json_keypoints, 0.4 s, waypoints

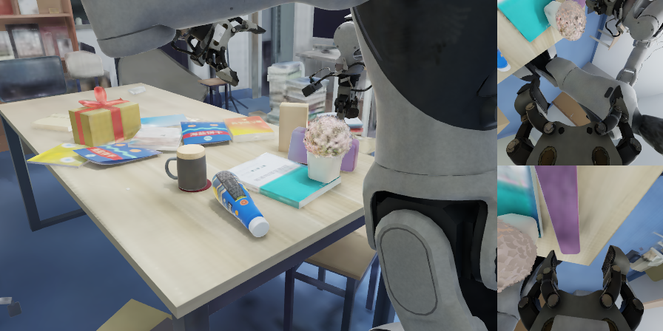R 343 -198 136, 5 -3 -100, 43 -90 5, 88. L 319 155 349, -36 -74 -57, 8 -63 77, 119. Camera -379 675 466, 74 -54 -39, -59 -81 -1
{"right": {"points": [337.4, -194.8, 256.1, 319.6, -150.0, 133.7, 366.2, -247.0, 138.8]}, "left": {"points": [362.8, 243.4, 417.6, 325.1, 110.7, 403.1, 313.8, 198.6, 295.8]}}

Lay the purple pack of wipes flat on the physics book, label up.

{"right": {"points": [351.1, -168.8, 235.7, 359.6, -110.4, 118.4, 405.5, -206.9, 122.3]}, "left": {"points": [362.6, 243.5, 417.6, 325.2, 110.4, 403.6, 313.7, 198.9, 295.4]}}
